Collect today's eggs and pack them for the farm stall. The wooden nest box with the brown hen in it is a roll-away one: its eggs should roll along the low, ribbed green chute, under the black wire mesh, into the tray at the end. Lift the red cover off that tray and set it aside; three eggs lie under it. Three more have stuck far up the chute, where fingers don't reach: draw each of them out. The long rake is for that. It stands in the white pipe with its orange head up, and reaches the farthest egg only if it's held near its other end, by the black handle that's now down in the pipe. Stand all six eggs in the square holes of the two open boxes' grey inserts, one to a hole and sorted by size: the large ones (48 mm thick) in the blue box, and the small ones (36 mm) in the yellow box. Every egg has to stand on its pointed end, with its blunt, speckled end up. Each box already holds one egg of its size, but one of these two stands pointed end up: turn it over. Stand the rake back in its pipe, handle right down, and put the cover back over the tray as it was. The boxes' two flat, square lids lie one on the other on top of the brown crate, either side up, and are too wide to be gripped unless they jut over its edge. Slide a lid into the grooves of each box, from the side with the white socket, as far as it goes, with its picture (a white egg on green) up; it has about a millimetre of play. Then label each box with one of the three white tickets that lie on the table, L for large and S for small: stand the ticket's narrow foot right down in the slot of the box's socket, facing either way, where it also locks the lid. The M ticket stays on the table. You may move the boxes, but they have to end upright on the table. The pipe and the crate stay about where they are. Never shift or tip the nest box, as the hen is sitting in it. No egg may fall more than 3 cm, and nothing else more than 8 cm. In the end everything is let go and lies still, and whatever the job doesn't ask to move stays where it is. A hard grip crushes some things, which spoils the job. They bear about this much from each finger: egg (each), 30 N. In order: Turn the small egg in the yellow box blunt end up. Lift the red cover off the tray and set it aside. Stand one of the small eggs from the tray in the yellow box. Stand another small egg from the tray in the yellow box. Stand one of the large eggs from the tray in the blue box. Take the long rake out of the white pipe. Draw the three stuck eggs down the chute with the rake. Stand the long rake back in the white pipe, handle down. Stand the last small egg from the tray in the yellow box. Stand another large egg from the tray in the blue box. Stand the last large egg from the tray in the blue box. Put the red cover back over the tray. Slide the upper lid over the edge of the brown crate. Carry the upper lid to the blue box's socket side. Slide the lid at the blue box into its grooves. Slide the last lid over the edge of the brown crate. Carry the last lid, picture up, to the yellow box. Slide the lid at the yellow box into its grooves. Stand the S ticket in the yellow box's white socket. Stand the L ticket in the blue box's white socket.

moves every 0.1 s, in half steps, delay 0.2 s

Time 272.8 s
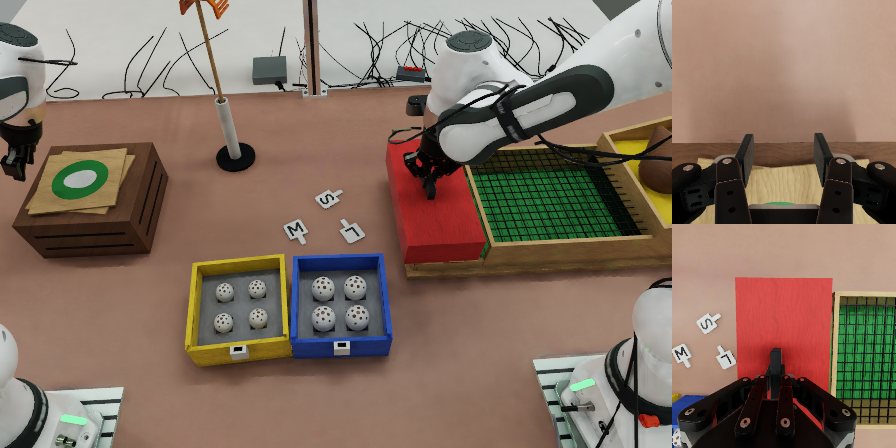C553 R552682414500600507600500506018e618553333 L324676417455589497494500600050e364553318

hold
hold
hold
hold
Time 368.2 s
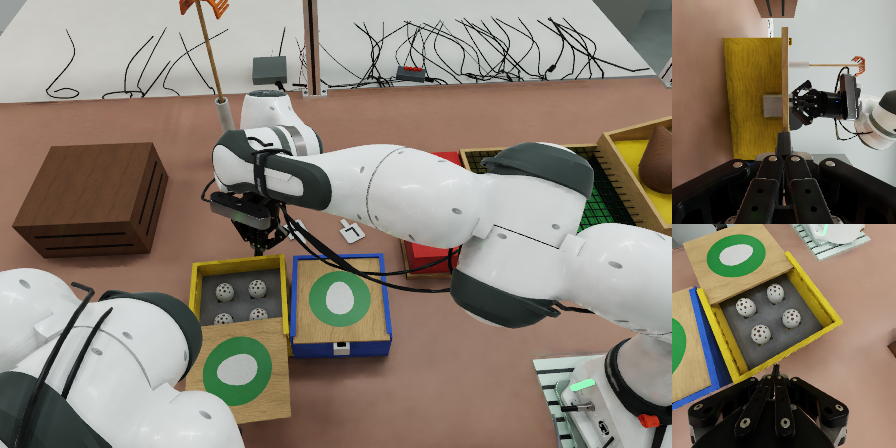C553 R458700375486593466408500539000e555604323 L458697290484500599501400500000e446602281

L497486567499508498500
L496486573500508498500
L495486577500506498500
L495486577500508498500
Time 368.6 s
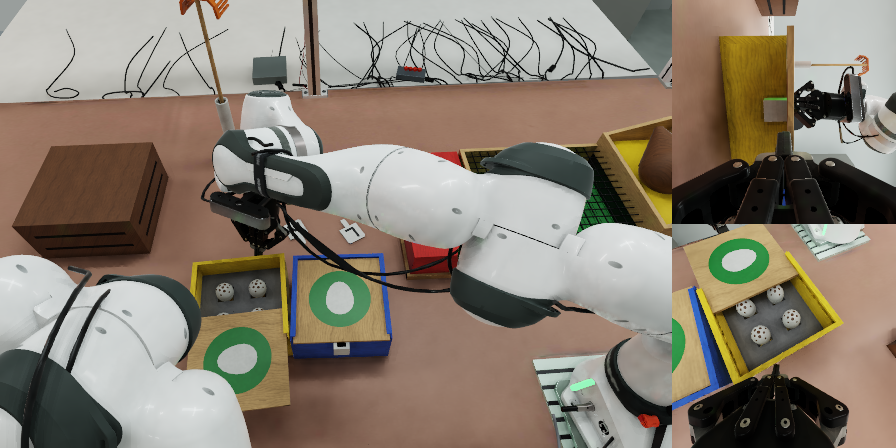C553 R458700376486593466408500539000e555604323 L457697297485500599501400500000e446600286

L495484575500508498500
L498484574499508498500
L497482567499508498500
L498482564499508498500
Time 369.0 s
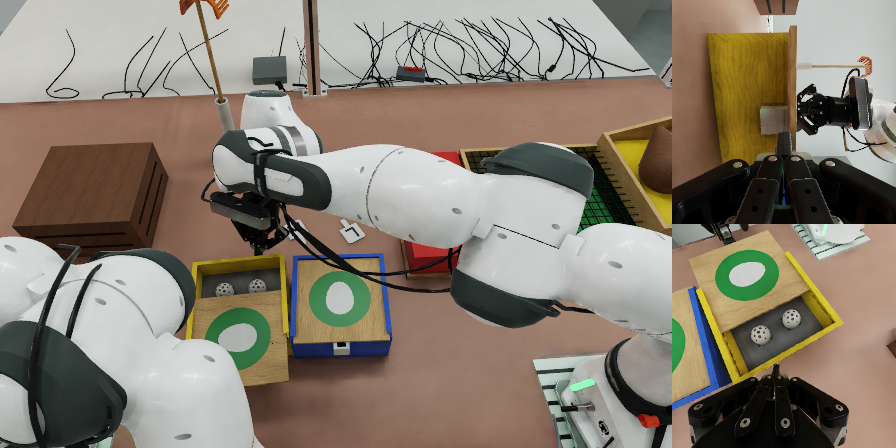C553 R458700376486593466408500539000e555604323 L456697309484500599501400500000e444597292

L499482551500508498500
L502482540500508498500
L504484526500510498500
L506486516500510500500
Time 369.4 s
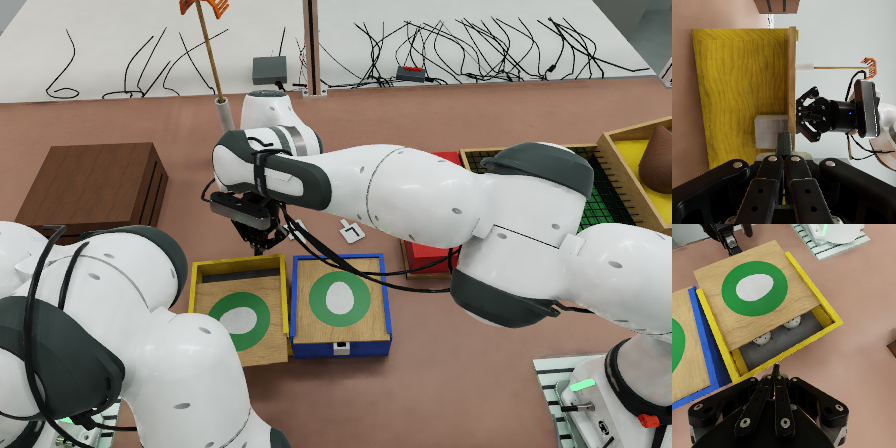C553 R458700376485593466408500539000e555604323 L455696315484500599500400500000e443594295

L508486510500510500500
L508486510500508498500
L508486510499508498500
L508486510499508498500
